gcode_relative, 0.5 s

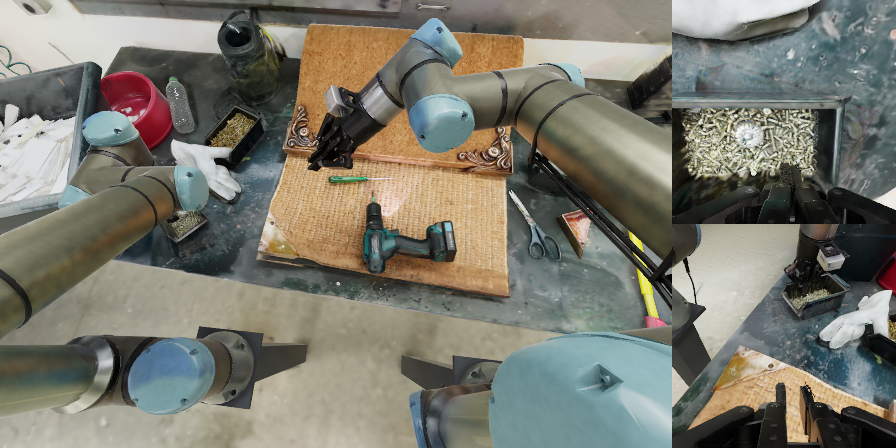R 430 115 234, -24 67 -70, 94 34 0, 14. L 340 509 66, -15 14 -98, -71 -71 0, 2. Camera 85 3 767, 36 9 -93, 11 -99 -6

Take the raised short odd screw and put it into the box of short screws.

T1 G91 G1 X0.0 Y0.0 Z0.0 A0.0 B0.0 C0.0 S14.4
T2 G91 G1 X-3.7 Y1.8 Z-13.5 A0.0 B-0.2 C0.0 S0.0
